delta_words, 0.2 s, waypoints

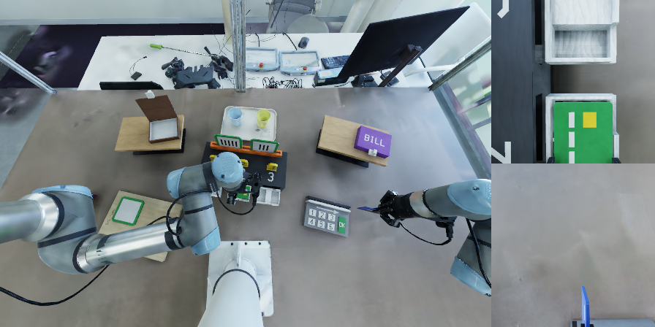R 511 667 54, -1 100 -2, -27 -2 -96, 3. L -51 694 138, 0 100 0, -15 0 -99, 54. Camera 802, -1 94 35, 100 1 0

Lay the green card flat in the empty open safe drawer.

R right 0 close 3 L up 14 tipaway 0 open 7
